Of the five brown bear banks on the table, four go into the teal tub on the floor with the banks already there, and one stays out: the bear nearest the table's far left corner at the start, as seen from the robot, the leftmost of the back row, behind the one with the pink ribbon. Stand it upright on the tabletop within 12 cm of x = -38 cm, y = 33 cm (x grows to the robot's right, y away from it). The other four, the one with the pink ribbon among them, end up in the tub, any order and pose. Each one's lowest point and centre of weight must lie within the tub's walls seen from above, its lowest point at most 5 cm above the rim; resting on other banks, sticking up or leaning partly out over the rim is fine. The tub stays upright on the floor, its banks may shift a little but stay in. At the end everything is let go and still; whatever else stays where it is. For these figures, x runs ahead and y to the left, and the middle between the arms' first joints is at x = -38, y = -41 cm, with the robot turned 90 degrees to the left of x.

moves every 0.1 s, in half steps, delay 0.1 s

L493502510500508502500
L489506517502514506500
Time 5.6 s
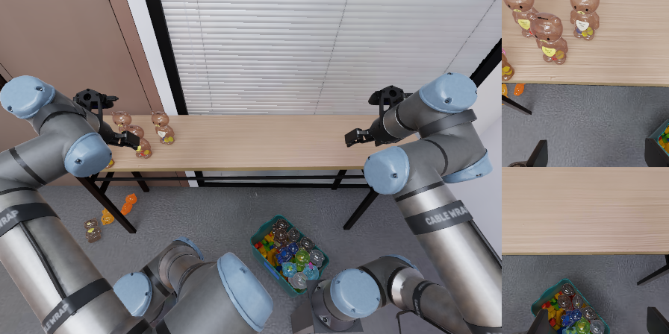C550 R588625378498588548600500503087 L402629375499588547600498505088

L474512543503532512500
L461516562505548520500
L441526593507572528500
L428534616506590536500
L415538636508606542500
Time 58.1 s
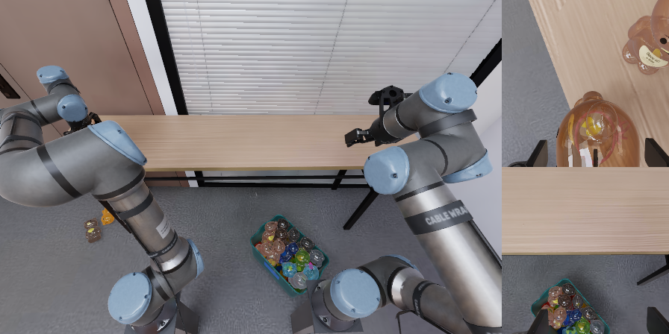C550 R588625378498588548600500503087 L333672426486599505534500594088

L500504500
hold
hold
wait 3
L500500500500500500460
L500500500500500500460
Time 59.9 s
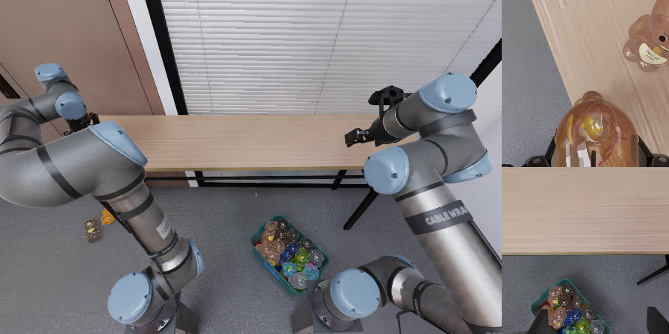C550 R588625378498588548600500503087 L334669424486599505533500594067

L636470393
L661484370
L680494359498506502490
L690502354498512502490
L697518360494524504490
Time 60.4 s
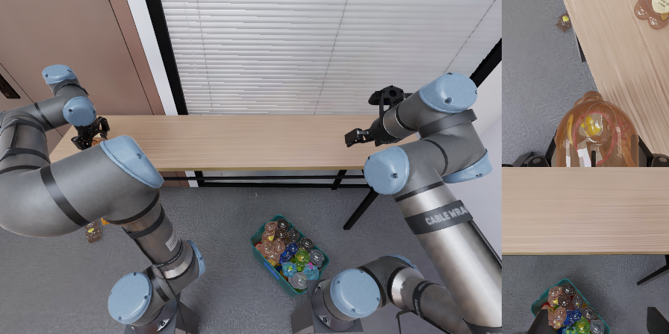C550 R588625378498588548600500503087 L354664409486599505534500594067

L703532368492532506490
L708554385488544505490
L712570399484552507490
L710590419480562509490
L710604433478570509490
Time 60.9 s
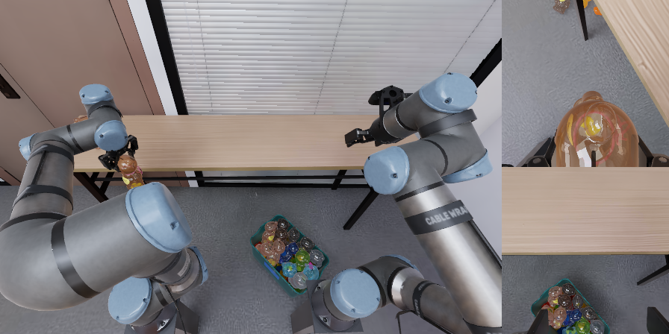C550 R588625378498588548600500503087 L385670390484599502550506586067

L707620453475578511490
L702630466473584511490
L699640480471592513490
L695648490471596513490
L692652496469600512490
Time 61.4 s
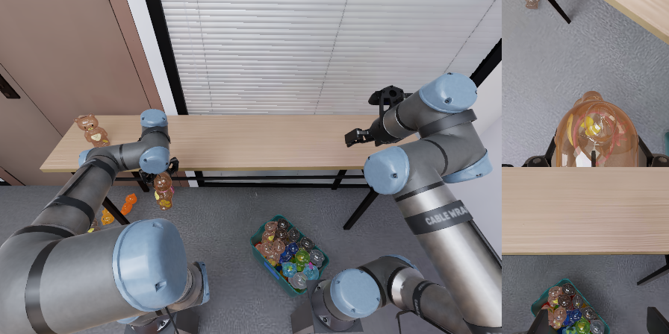C550 R588625378498588548600500503087 L416688384479598496579519558067

L692654500467602512490
L692656502467604514490
L692656502467606514490
L692658504467606514490
L692656506467604514490
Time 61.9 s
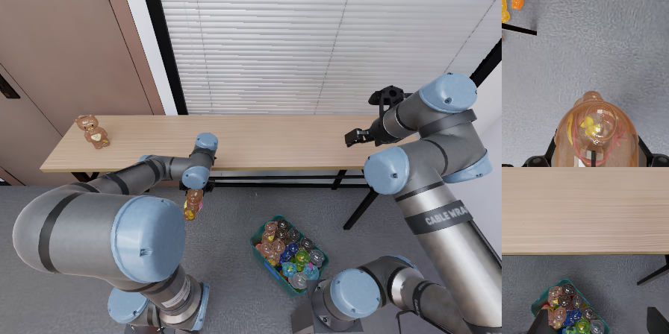C550 R588625378498588548600500503087 L441709384471595493595530511067

L692658508467602512490
L694658508469600512490
L694658508469596512490
L694658508471592511490
L694658508473586511490
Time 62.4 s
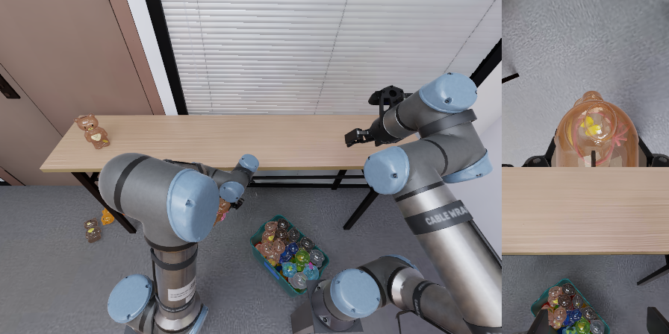C550 R588625378498588548600500503087 L473735385460592496581533452067

L694660508475582511490
L694660508478572509490
L694660506480566509490
L696660506484554507490
L694660506486546505490
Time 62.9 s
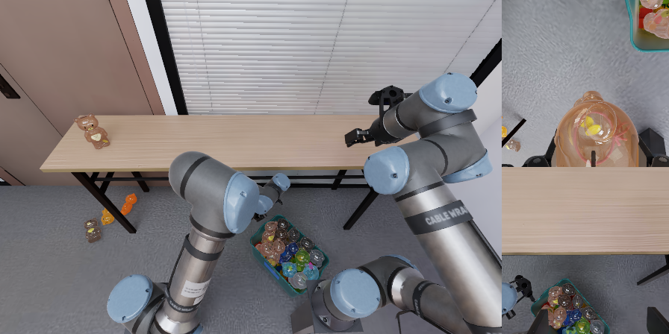C550 R588625378498588548600500503087 L499757386456590501556529422067

L686654506490534503490
L678648503494524502490
L658630502496516502490
L638614501498508500490
L608588502
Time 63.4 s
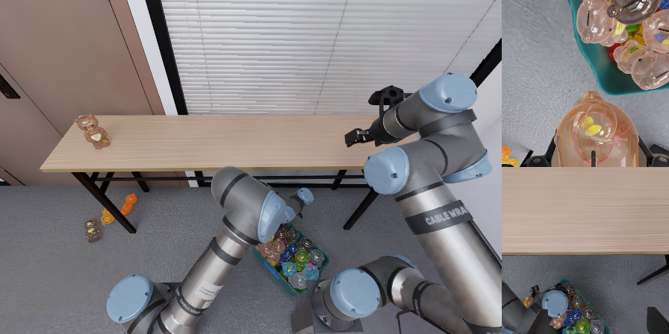C550 R588625378498588548600500503087 L529781387454589505538524411067

L584566500
L556542501
L534526500
L520514501
L510506501
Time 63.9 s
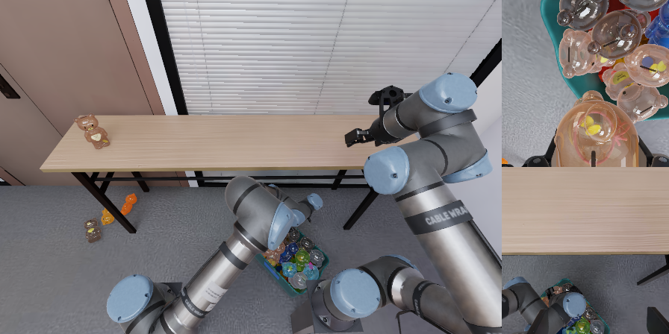C550 R588625378498588548600500503087 L540791387454589505537524410067

L506502500
L504500500
hold
hold
hold
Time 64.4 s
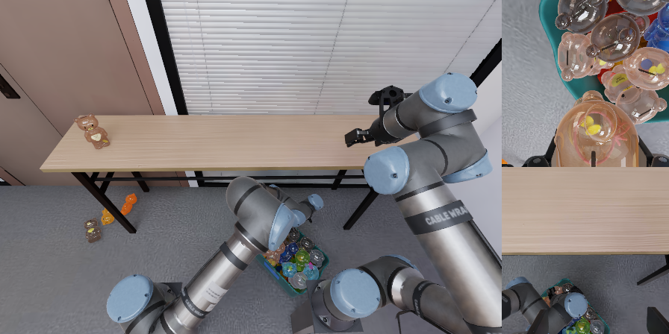C550 R588625378498588548600500503087 L541792387454589505537524410067

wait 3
L500510500
L500520500
L500542500
L502564500
L502576500
L502584500500502500490
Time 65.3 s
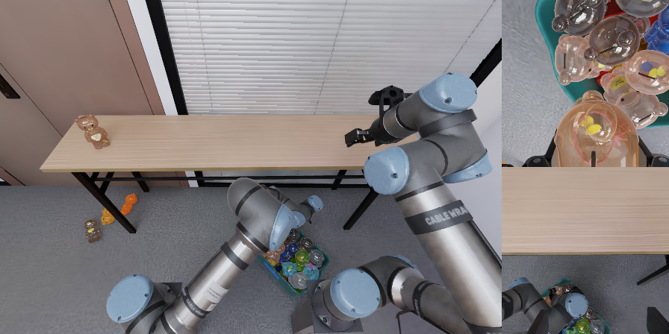C550 R588625378498588548600500503087 L541795387454589505537524410067

L500580500
L500574500
L500562500
L500554500
L500540500
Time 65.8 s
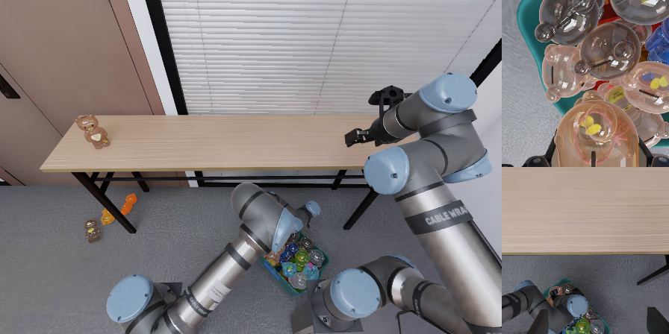C550 R588625378498588548600500503087 L541806387454589505537524410067

L500530500
L500520500500500502514
L500512500500500502514
L500506500500500502514
L500502500500500500514
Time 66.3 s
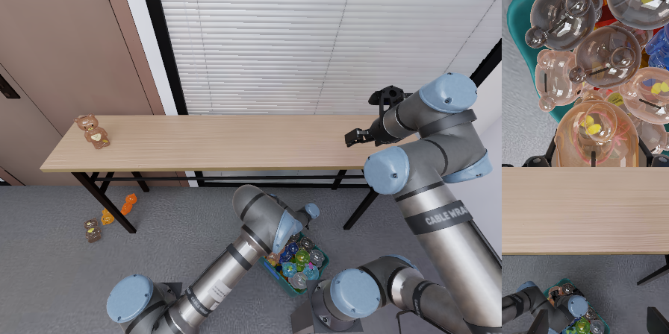C550 R588625378498588548600500503087 L541811387454589505536524410067

L500502500500500500514
hold
hold
hold
hold
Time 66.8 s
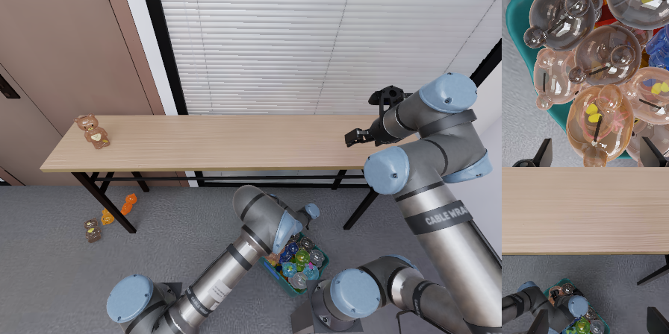C550 R588625378498588548600500503087 L541812387454588505536524410081

hold
L504486500
L506476500
L514446499
L522418497
L496388496
L470364494
L422352498
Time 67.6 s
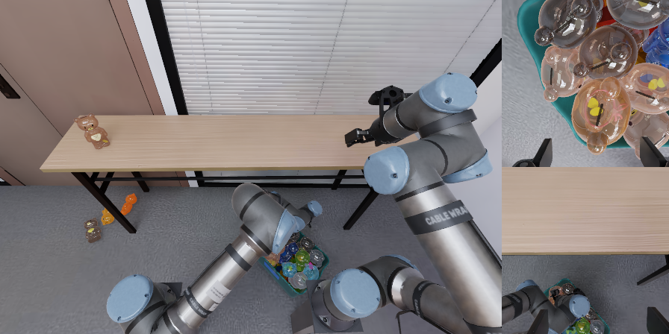C550 R588625378498588548600500503087 L543804387454589505536524410081

L380344500
L349342506500500500507
L329342507502500500507
L321344511502500500507
L315344512502500498507
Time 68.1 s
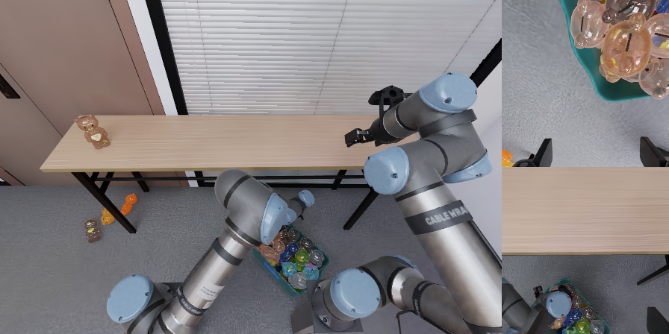C550 R588625378498588548600500503087 L526781387454589505536524410082

L315344512504500498500
L313344514
L313346514506498498500
L313346514506498496500
L313346514508496496500
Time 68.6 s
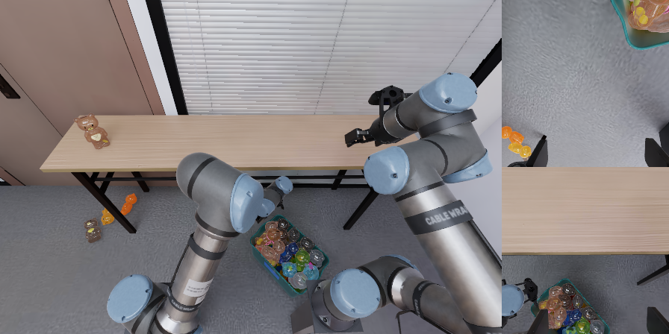C550 R588625378498588548600500503087 L501760390455589506536525410088

L313346512508496496500
L313346512510496497500
L313346512510496497500
L313346512512496495500
L313346512512496495500
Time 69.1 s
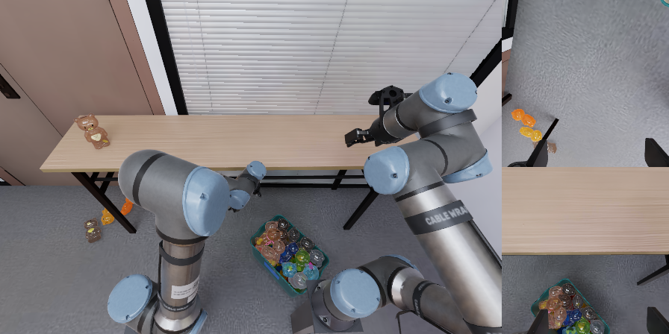C550 R588625378498588548600500503087 L471735393456589510539528412088

L315346512512496495500
L315346512512496495500
L315348512512496495500
L315348512512496495500
L313348512512496495500
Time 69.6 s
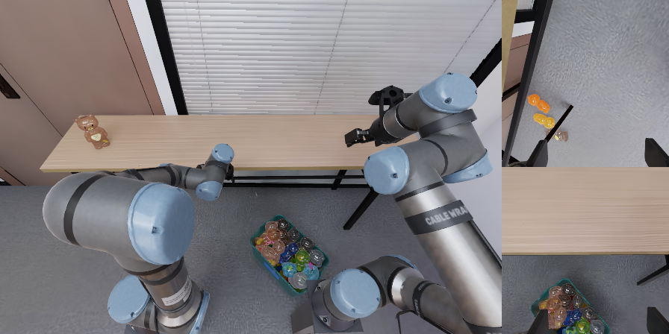C550 R588625378498588548600500503087 L443711395459590515542533415088

L313348512512496495500
L313346512512496495500
L315346510512496495500
L315344514512496495500
L315344514512496495500
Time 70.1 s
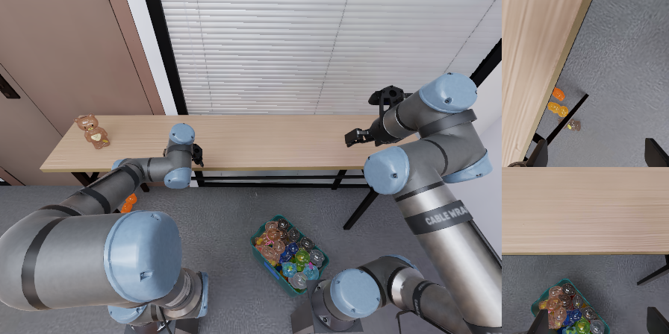C550 R588625378498588548600500503087 L415689398462590519544537418088

L313350520512496495500
L310354528512498495500
L306364542512498497500
L303374556512498497500
L302390574510498497500
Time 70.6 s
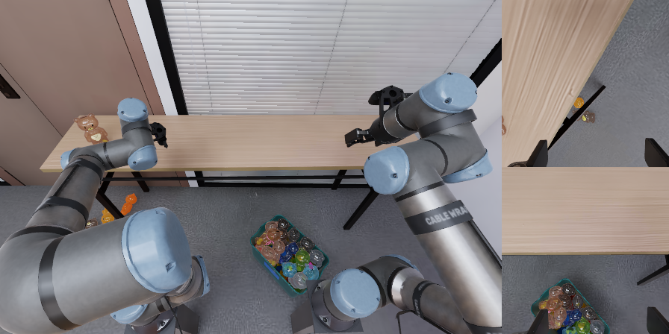C550 R588625378498588548600500503087 L387667402464590524547540421088

L301406590508496496500
L302426608508496496500
L305442622506498496500
L311462638506498496500
L316478649506498498500
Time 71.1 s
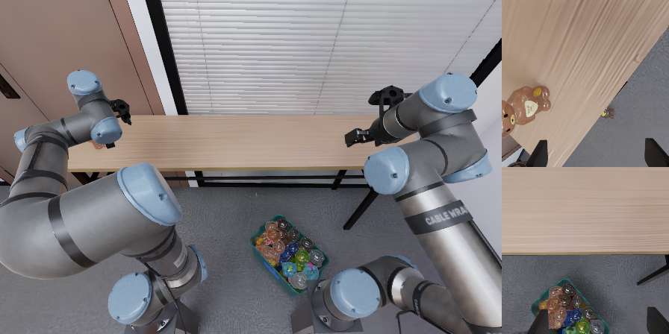C550 R588625378498588548600500503087 L361654415465589528549543424088

L324494657
L331504662
L350510650
L367512637
L394512609
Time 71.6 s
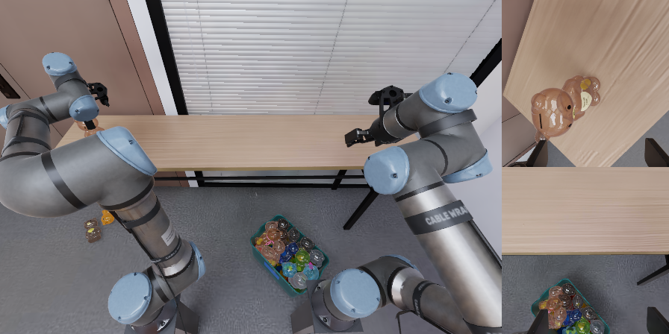C550 R588625378498588548600500503087 L332652440465589530550544425088

L418510584
L445508555
L466504532
L483502517
L492500508
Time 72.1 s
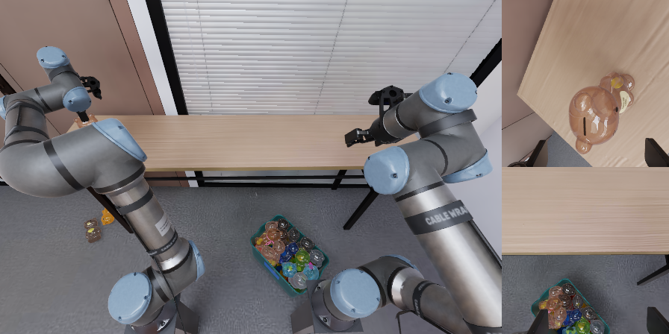C550 R588625378498588548600500503087 L320654452465589530550544425088

L496500502
hold
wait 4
L500508500
L498518504
L494538508500498498500
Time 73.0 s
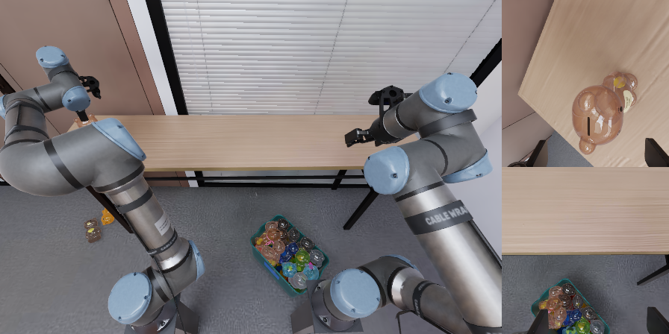C550 R588625378498588548600500503087 L319654453465589530550544425088

L487560513
L483576517
L479582521500496498500
L477578521
L477574521
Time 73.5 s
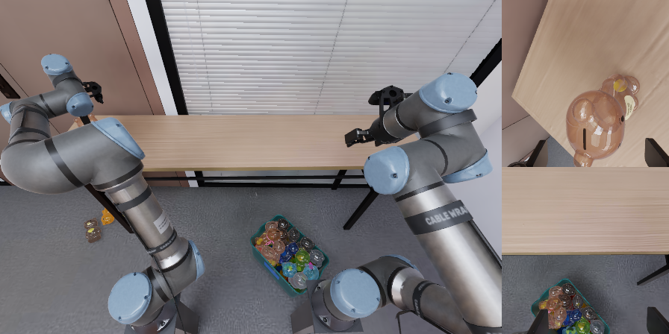C550 R588625378498588548600500503087 L318661454466589530551544426088

L479562519
L481554517
L485542513
L487532509
L492522506
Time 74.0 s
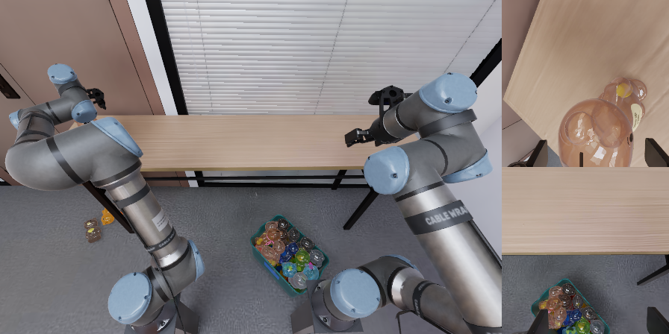C550 R588625378498588548600500503087 L315671457466589529552544426088

L496514504
L498508502
L498506502
L500504502
hold
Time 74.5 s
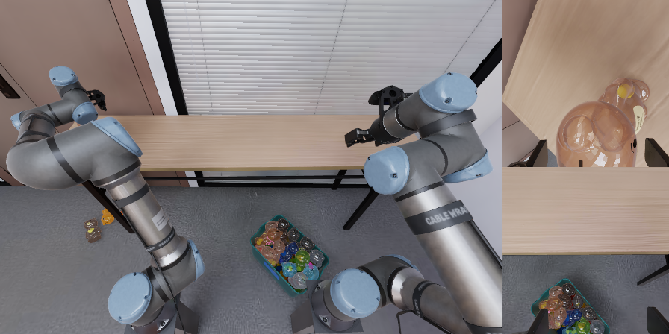C550 R588625378498588548600500503087 L314672458466589529552544426088

hold
hold
hold
hold
hold
L500498500500500500460
